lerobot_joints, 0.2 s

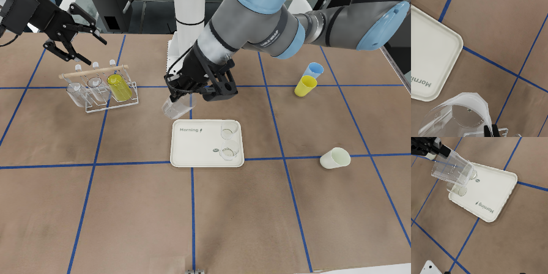R joints 50 -93 129 -48 134 53, 349 -278 323, 9 60 -79, 44 -74 -51, 78. L joints -43 -142 -91 -112 -130 -104, 502 -48 306, 1 -54 -84, 44 -75 49, 5. Camera 807 4 704, -41 7 -91, 6 100 5
{"right_j1.pos": 50.2, "right_j2.pos": -93.2, "right_j3.pos": 128.7, "right_j4.pos": -48.0, "right_j5.pos": 134.1, "right_j6.pos": 53.5, "right_grip.pos": 89, "left_j1.pos": -42.9, "left_j2.pos": -141.8, "left_j3.pos": -91.1, "left_j4.pos": -111.9, "left_j5.pos": -129.6, "left_j6.pos": -104.5, "left_grip.pos": 6}

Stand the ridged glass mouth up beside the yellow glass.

{"right_j1.pos": 47.9, "right_j2.pos": -93.2, "right_j3.pos": 131.6, "right_j4.pos": -58.3, "right_j5.pos": 131.2, "right_j6.pos": 45.8, "right_grip.pos": 89, "left_j1.pos": -43.1, "left_j2.pos": -143.5, "left_j3.pos": -89.6, "left_j4.pos": -104.4, "left_j5.pos": -129.0, "left_j6.pos": -102.2, "left_grip.pos": 0}
